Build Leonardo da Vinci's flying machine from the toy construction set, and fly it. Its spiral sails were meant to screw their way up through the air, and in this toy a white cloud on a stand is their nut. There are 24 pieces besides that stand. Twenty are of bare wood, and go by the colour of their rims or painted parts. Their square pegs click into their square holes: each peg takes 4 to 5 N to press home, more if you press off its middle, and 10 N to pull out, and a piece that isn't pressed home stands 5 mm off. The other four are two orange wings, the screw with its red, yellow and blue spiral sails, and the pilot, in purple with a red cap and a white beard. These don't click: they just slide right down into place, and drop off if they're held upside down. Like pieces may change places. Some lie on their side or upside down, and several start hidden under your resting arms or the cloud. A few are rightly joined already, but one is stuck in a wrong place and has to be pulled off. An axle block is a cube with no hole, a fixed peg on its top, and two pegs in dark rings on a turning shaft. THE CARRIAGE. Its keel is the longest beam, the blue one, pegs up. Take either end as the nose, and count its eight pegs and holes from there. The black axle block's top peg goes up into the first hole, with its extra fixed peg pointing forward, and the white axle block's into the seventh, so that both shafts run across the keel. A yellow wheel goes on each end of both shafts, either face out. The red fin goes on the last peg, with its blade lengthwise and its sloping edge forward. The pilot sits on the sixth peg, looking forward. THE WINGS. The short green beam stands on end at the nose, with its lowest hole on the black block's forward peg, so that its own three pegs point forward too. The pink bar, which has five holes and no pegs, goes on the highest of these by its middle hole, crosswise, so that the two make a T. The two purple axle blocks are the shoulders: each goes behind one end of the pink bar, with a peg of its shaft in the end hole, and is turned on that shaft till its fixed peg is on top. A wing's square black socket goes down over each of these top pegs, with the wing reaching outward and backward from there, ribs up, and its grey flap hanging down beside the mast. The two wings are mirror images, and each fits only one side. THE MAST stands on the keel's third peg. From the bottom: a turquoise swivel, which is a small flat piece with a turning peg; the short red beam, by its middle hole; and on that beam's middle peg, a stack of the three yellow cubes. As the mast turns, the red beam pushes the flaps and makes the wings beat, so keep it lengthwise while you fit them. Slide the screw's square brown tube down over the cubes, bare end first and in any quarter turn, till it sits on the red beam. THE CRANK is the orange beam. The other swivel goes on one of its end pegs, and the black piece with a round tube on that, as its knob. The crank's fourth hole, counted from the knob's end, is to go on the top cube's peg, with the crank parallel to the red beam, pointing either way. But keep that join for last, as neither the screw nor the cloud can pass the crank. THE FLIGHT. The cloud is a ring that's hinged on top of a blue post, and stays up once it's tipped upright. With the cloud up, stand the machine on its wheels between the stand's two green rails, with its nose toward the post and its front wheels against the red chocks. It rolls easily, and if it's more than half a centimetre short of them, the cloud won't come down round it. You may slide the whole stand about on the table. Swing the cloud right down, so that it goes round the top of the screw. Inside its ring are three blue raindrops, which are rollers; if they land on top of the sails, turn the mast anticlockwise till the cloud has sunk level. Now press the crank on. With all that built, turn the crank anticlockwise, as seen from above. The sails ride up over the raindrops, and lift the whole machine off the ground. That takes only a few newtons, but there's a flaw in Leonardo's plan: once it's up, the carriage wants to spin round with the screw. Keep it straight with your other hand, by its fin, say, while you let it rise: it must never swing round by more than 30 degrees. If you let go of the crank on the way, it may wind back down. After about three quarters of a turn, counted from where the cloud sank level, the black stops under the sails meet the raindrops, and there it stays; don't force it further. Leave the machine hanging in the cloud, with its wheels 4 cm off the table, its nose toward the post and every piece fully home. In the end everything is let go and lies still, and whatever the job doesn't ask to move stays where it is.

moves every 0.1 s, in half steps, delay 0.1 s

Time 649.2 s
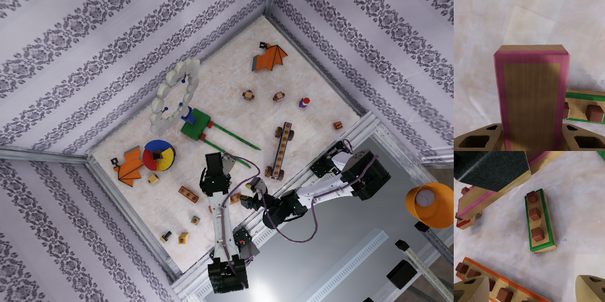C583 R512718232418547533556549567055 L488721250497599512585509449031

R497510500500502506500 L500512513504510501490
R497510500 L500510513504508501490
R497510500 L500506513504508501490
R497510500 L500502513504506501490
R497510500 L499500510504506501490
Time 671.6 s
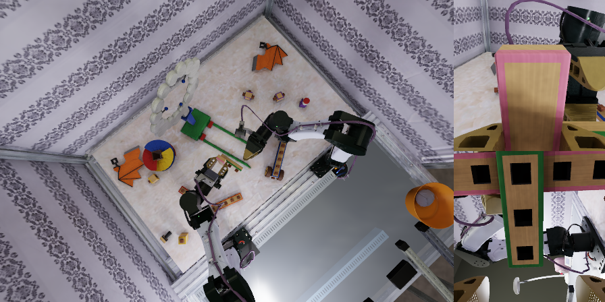C583 R514690263439497421505600492055 L494684263557505582582492443031

R503488497505496509500 L501496493
R503488497505496509500 L502498494
R503488497504496508500 L503500497
R501488498504496508500
R501488498504498508500
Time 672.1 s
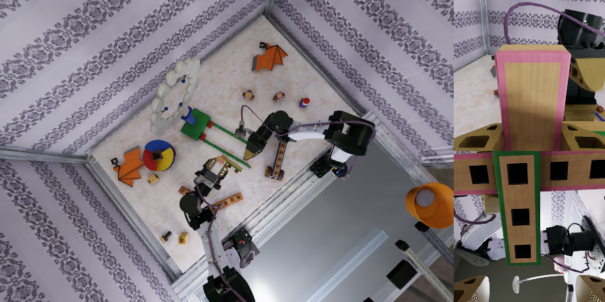C583 R514689263439496421504600492055 L494683262558504582582493442031

R501490498503498505500
R501492498503498505500
R501492498503498505500
R501492498503498505500
R501492498503498505500
R501492498503498505500
R501492498503498505500
R501492498
R501494498
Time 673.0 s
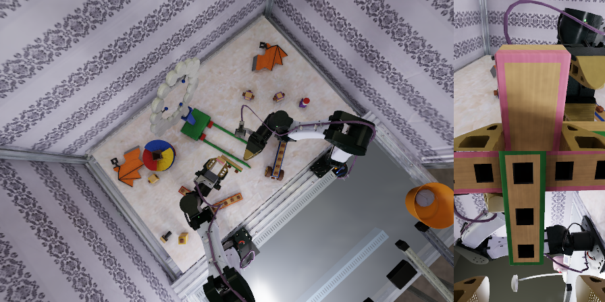C583 R514689263440496420503600493055 L494683262558504581582493442031

R500494500
R500494500
R489492485502498501510
R478490474502496501510
R479492475500496500506
R480498478
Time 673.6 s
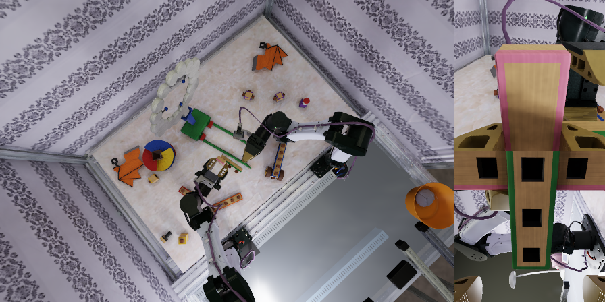C583 R512687259444496417499600496065 L494683262558504581582493442031

R477506484498504493500
R473508482498506493500
R472506484497508495500
R475506489497508495500
R477508494497508495500
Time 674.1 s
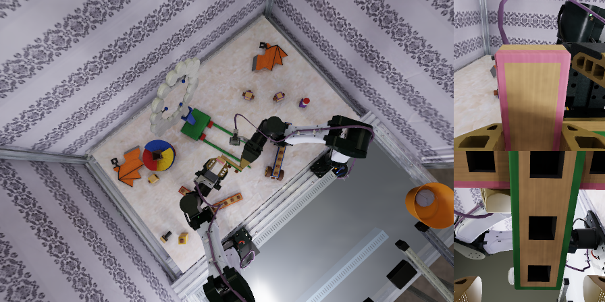C583 R510686254446496416499600496065 L494683262558504581582493442031

R478510498497508495500
R477512496498508493500
R478512495498508493500
R478512498498508493500
R482512500497508495500
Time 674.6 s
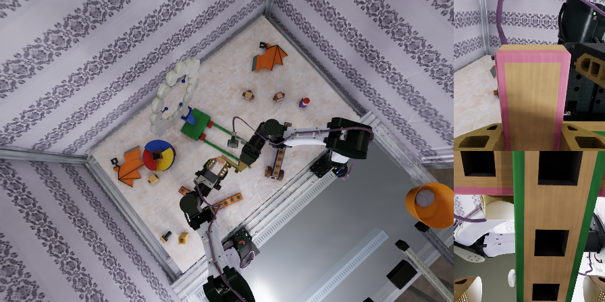C583 R508685252446496416499600496065 L494683262558504581582493442031

R485512506497508495500
R486514507497508495500
R486512507497508495500
R488510505497506495500
R489510507497506495500
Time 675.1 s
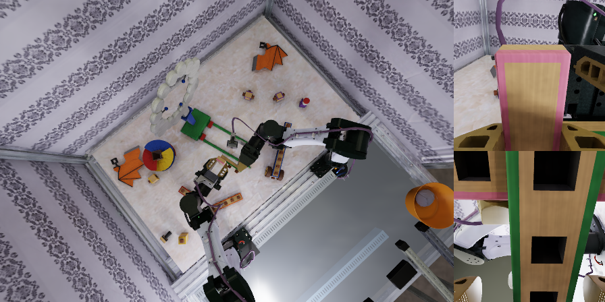C583 R508686251445496417500600496065 L494683262558504581582493442031

R489510507497506495500
R489510507497506495500
R489510507497506495500
R489510507497506495500
R491508505498506496500
R495504503
R496502502
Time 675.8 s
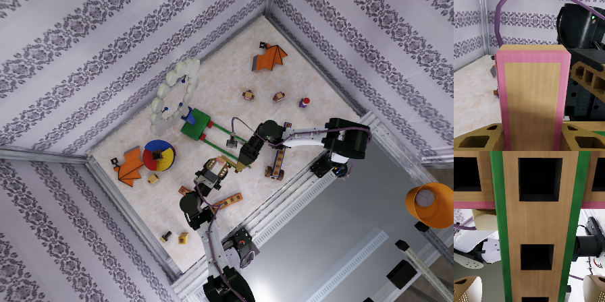C583 R507687252443496418501600495065 L494683262558504581582493442031

hold
R500502500500500497460
R500502500500500497460
R500502500500500497460
R500500500500500500469
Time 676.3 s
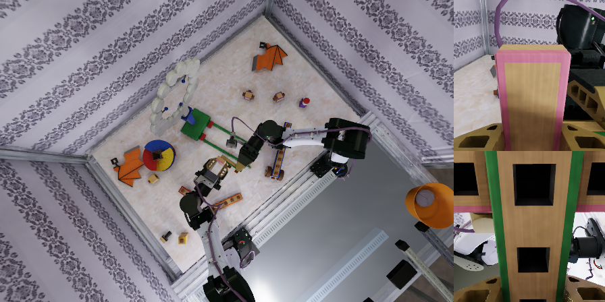C583 R506687252443497418502600495031 L494683262558504582582493443031

R500500500500500500470
R500500500500500500470
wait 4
L500500500502500501525
L500500500502500501525
L500500500500500500522
hold
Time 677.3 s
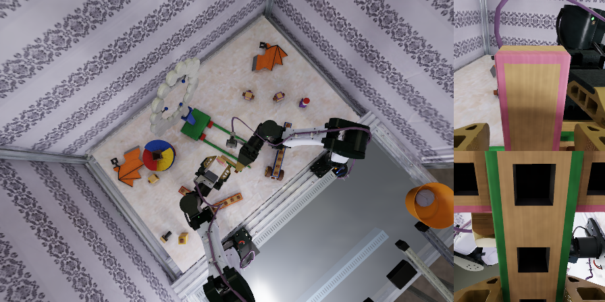C583 R506687252443497418502600495031 L494683262558504582582493443055

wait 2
L492500488
L485500480
L482500475
L491496474
L499492476503506503500
L501494477503508503500
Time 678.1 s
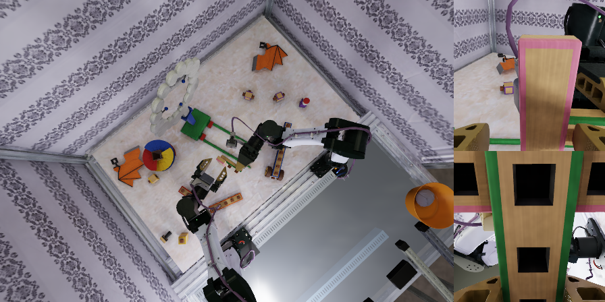C583 R506687252443497418502600495031 L490683260555504583583492445055

L499494476502508501500
L498496475502508501500
L498498475502506501500
L502496478502508501500
L506496484502508501500
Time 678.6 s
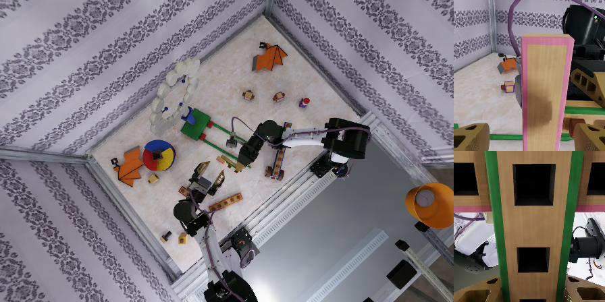C583 R506687252443497418502600495031 L488683257555504583583492445055

L507496488502508501500
L508496491502506501500
L508496491502506501500
L508496491
L508496491
L508496491
L508496491
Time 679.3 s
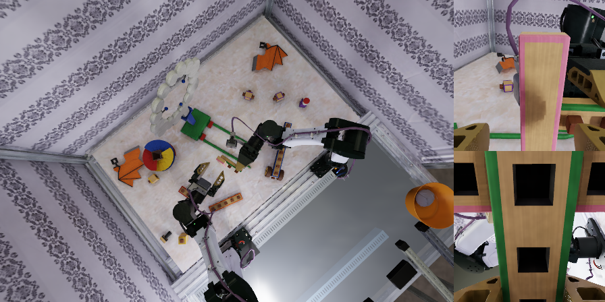C583 R506687252443497418502600495031 L488683256556504583583492444055

L506496492
L502498494
hold
hold
hold
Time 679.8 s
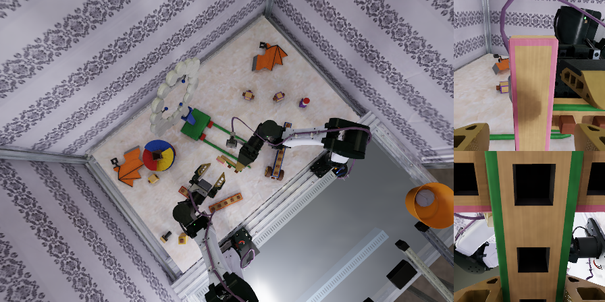C583 R506687252443497418502600495031 L489683255558504582582493443055

hold
R509508518504514498490
R516516537508526496490
R529524553514538493490
R537520562519544495490
R536516569527546496490
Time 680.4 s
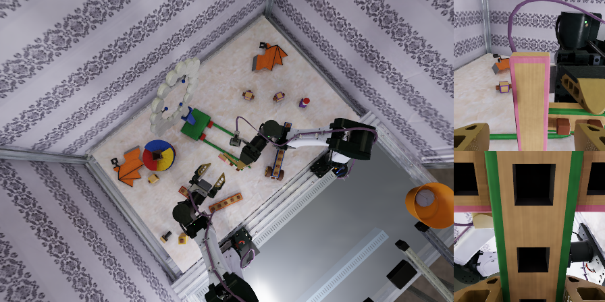C583 R509691256432503426507600498031 L489683255558504581581493442055

R536524569529546493490
R536532566533542486490
R538540566535540483490
R541544566536536478490
R545550564537532474490
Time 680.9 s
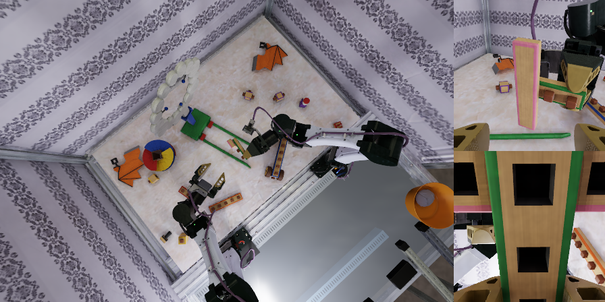C583 R514694268416519449514598514031 L489683255558504581581493442055

R548554564539528470490
R551554561540524468490
R549548560541518467490
R546536560541514467490
R542526562543510468490
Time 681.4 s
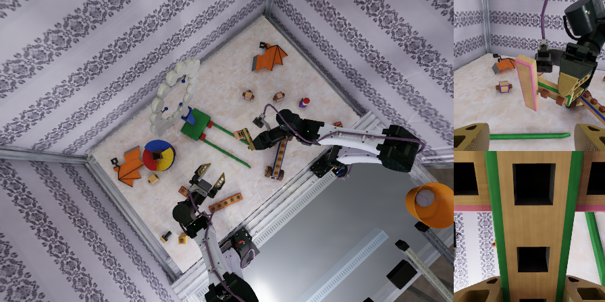C583 R522704278417547469538587530031 L489683255558504581581493442055

R544522560543506468490
R546524557540502465490
R549526554539498462490
R548528551538494461490
R548536551535492459490
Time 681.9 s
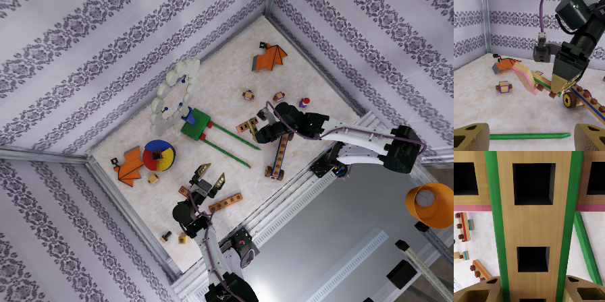C583 R527708289429569485555568549031 L489683255558504581581493442055

R550544550530488455490
R551548548527486452490
R551544545524482452490
R551542542524480452490
R552542541521478453490
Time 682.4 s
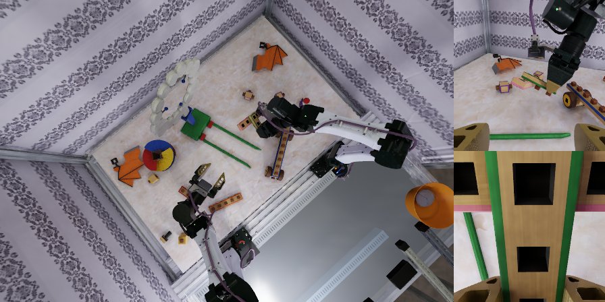C583 R533715297451587494565541563031 L489683255558504581581493442055

R553542539519476453490
R553542537516474453490
R553540537514474452490
R551540530511470452490
R549540526509468452490
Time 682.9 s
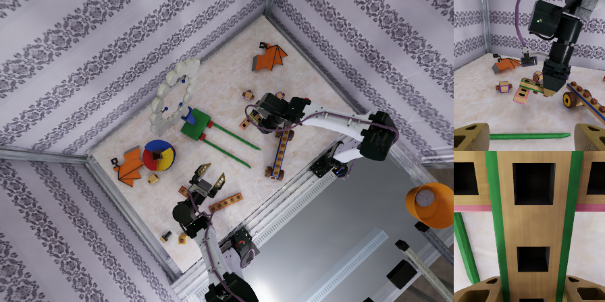C583 R537722304473596499562519576031 L489683255558504581581493442055

R549540520506468455490
R545538514503472459490
R542530509501476464490
R536524504501484474490
R531520500499492483490
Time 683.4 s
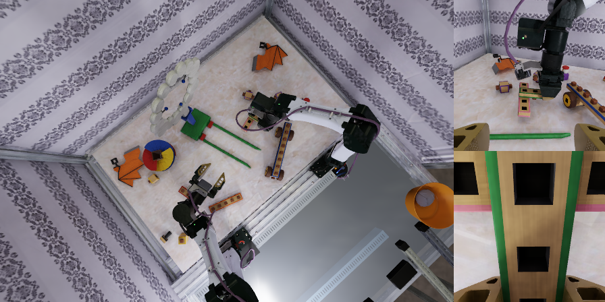C583 R541729309493600502551502586031 L489683255558504581581493442055

R527520496496496486490
R526522493495498488490
R525526492493500489490
R525528492495500491490
R525526492495500491490
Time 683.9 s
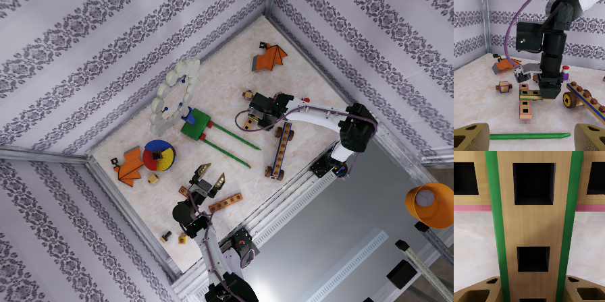C583 R542731309495600502549500587031 L489683255558504581581493442055

R525524492495500491490
R525522492495500491490
R525520492495500491490
R525520492495500491490
R526520491495500491490
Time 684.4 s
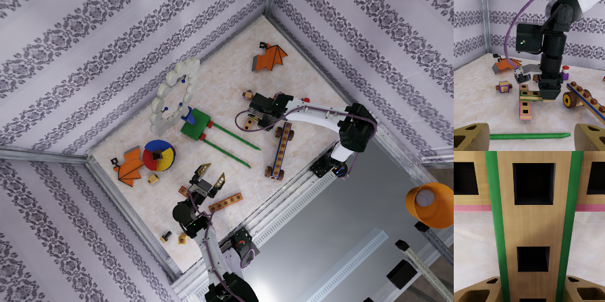C583 R542731309496600503549500587031 L489683255558504581581493442055

R526520491493500489490
R526520491493500489490
R526520491495500491490
R525518492494500492490
R526518491494500492490
R523516491494500492490
R523516491494500492490
R523516491494500492490
R523516491494500492490
R525516492494500492490
R523516491494500492490
R521514491494500492490
R518512491495500493490
R518512491495502493490
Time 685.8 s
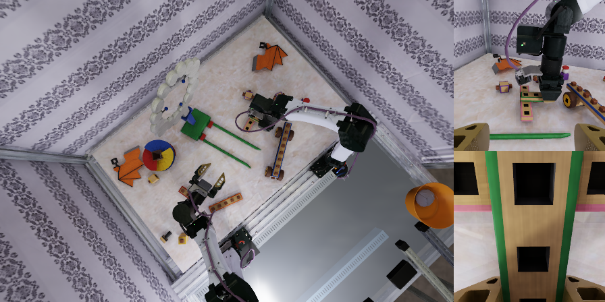C583 R542732309496600502548500588031 L489683255558504581581493442055

R518512491495502493490
R519512493495502493490
R519512493495502493490
R519512493495502493490
R519512493495502493490
R519512493495502493490
R519512493495502493490
R515510494495500493490
R508506496
R507504495
R505500497
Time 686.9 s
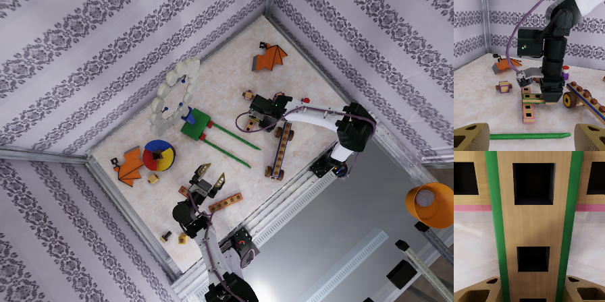C583 R544734308498600501548500588031 L489683255558504581581493442055

R505500497
R505500497
R505500497
R505500497
R505500497
R505500497
R505500497
R505500497
R504498498
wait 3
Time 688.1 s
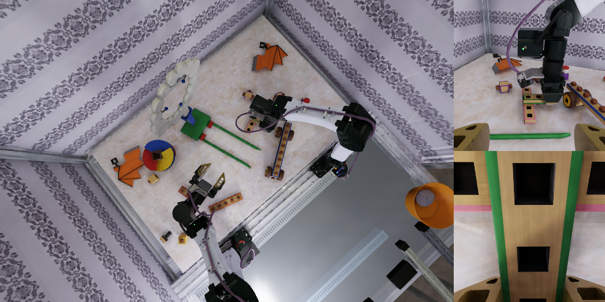C583 R544734308499600500548500588031 L489683255558504581581493442055

R502498501500502500525
R502498501500502500525
R502498501500502500523
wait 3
R500478500
R500458500
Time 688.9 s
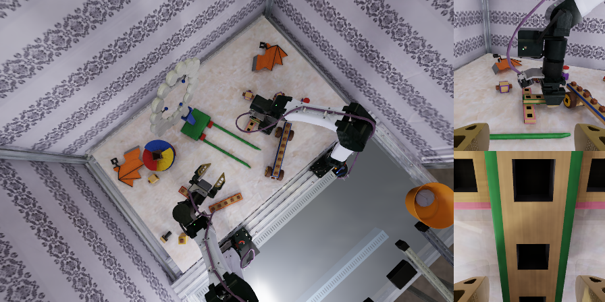C583 R545734308500600500548500588055 L489683255558504581581493442055

R498422506500498513500
R493388515504496527500
R493362530507496542500
R489348538508494553500
R485368561509494557500
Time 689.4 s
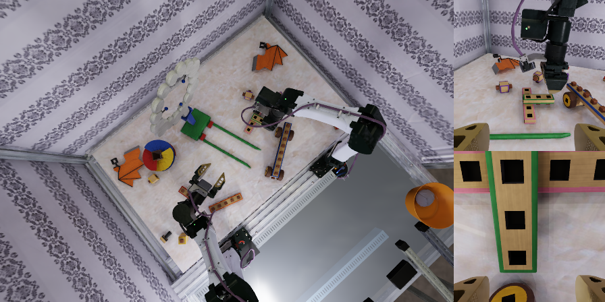C583 R546718313488599502549504587055 L489683255558504581581493442055

R484394575512494557500
R476444582516492553500
R465476583522488552500
R454490574526486550500
R450510565530482548500
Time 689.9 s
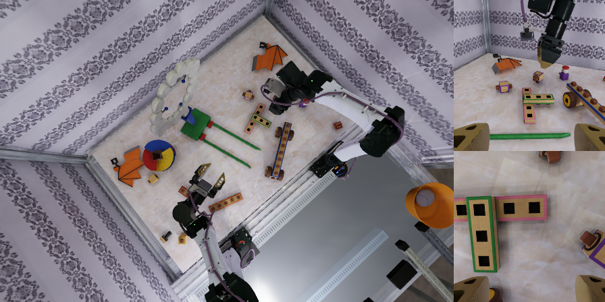C583 R548711326468594506550512586055 L489683255558504581581493442055

R445520566534480550500
R444518560534480547500
R442516556535480545500
R439514551535480542500
R444516542530480539500
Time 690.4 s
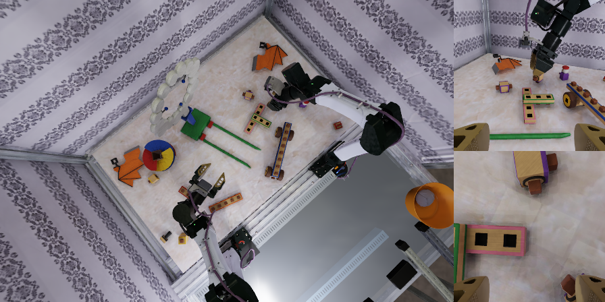C583 R546721334451586513543510590055 L489683255558504581581493442055

R451510537529482534500
R456496534525484532500
R458490528524486528500
R461488525521488525500
R465492520519488521500
